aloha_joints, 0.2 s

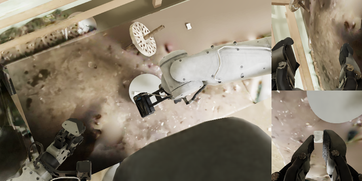R joints 8 -46 -20 -118 -16 -15 75, 306 -143 84, 0 0 -100, 100 5 0, 14. L joints 107 -8 -68 -125 123 7 13, 295 165 127, 46 -78 -43, -39 26 -89, 74. Camera 193 21 981, 17 -7 -98, -37 -93 0
[1.874, -0.148, -1.187, -2.187, 2.144, 0.115, 0.219, 0.62, 0.135, -0.807, -0.346, -2.062, -0.274, -0.255, 1.304, 0.12]

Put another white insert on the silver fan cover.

[1.874, -0.148, -1.187, -2.187, 2.144, 0.115, 0.219, 0.62, 0.127, -0.978, -0.351, -1.970, -0.245, -0.221, 1.287, 0.00]
